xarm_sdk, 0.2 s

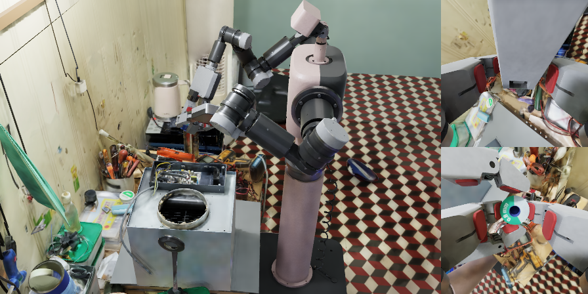R 491 -72 296, 31 44 -84, 56 -80 -21, 49. L 493 -86 307, 64 -51 -58, -77 -43 -47, 56. Camera 123 1552 1344, 12 -82 -56, -99 -14 0
right.set_servo_cartesian([490.9, -71.7, 295.9, -165.7, -29.6, 27.5])
right.set_gripper_position(395)
left.set_servo_cartesian([493.4, -85.9, 307.5, -140.8, -41.6, -89.5])
left.set_gripper_position(450)

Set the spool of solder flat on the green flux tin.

right.set_servo_cartesian([491.0, -74.0, 294.5, -165.8, -29.3, 27.2])
right.set_gripper_position(391)
left.set_servo_cartesian([494.0, -88.3, 306.6, -140.9, -41.6, -89.5])
